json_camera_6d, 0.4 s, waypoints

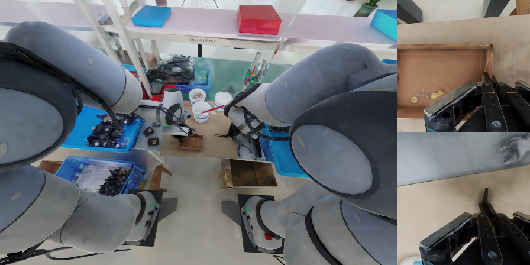R 201 24 771, -30 43 85, -15 86 -48, 8. L -119 54 739, 0 72 69, -100 -5 6, 4. Camera 710, -1 -48 -87
{"right": {"position": [0.201, 0.024, 0.771], "rotation": [0.943, 0.273, 0.190, -0.152, 0.862, -0.484], "gripper": 0.008}, "left": {"position": [-0.119, 0.054, 0.739], "rotation": [-0.082, 0.689, -0.720, -0.997, -0.055, 0.061], "gripper": 0.004}}

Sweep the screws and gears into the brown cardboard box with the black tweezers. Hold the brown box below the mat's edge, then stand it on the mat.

{"right": {"position": [0.202, 0.024, 0.769], "rotation": [0.941, 0.276, 0.194, -0.154, 0.862, -0.482], "gripper": 0.000}, "left": {"position": [-0.131, 0.046, 0.746], "rotation": [-0.102, 0.686, -0.720, -0.995, -0.087, 0.058], "gripper": 0.000}}
